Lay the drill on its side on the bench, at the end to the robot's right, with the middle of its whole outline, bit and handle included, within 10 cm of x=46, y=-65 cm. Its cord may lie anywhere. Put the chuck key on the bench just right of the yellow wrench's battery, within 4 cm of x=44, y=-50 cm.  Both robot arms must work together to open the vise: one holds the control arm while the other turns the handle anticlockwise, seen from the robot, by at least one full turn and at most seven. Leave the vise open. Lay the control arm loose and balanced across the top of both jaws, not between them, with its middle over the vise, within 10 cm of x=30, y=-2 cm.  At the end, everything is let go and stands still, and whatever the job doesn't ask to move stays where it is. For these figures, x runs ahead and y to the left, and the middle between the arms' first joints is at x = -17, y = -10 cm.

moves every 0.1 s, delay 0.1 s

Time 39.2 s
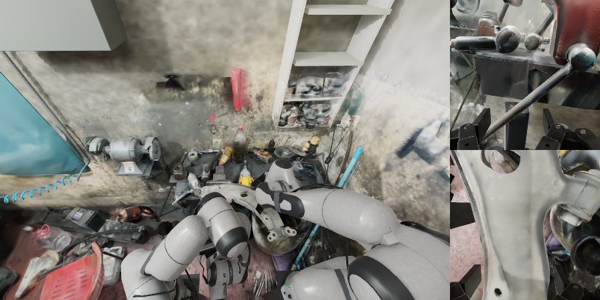C549 R549735346491599490575513565089e584602258 L471781339481520596597489522068e494650298

R495511495504500498500 L497509519
R497512495507500495500 L501506511
R500516495508500493500 L503505503
R502520495507500492500 L504504500
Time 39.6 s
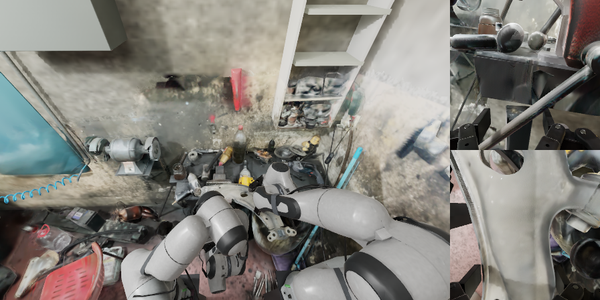C549 R547738346494600493575509566089e583602260 L468783345479521596597489524068e494650299

R504522496505500494500 L504504500e508502488
R506524497503500497500 L503504500e509502487
R506519497 L502502500
R506514497
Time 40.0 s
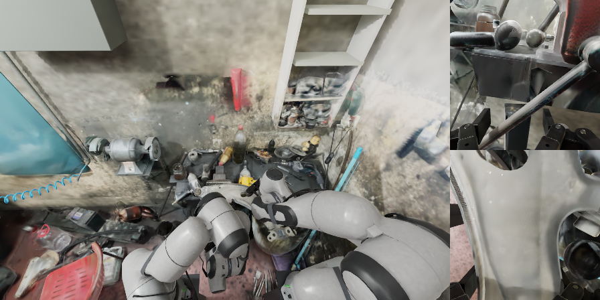C549 R547743346499600499575502566089e581602262 L470784345480522596597490522068e495651297

R506508497 L497500499
R505503498 L495500500
R505501498 L496500501
R505500498 L497500501
